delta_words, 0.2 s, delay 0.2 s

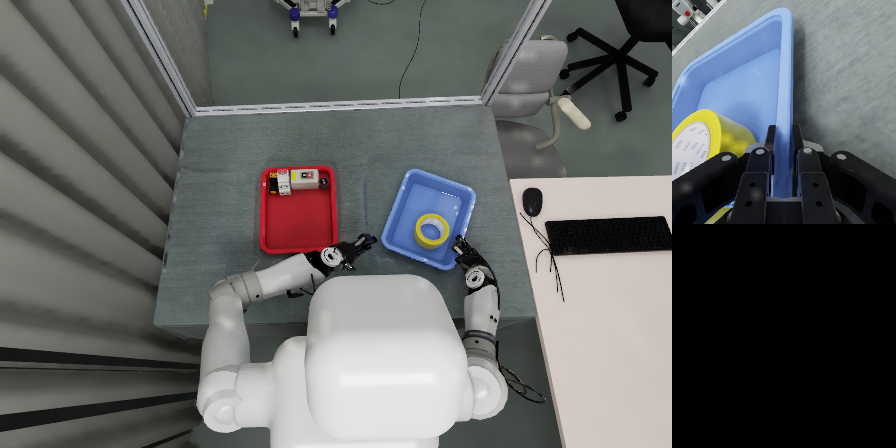R 425 1201 418, -4 53 85, 80 53 -29, 16. L 117 1130 381, 69 56 46, 46 -83 32, 33. Camera 1234, 1 93 37, 100 -1 0

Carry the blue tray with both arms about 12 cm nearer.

R left 3 up 1 tipaway 0 close 16 L right 0 tipaway 0 close 1
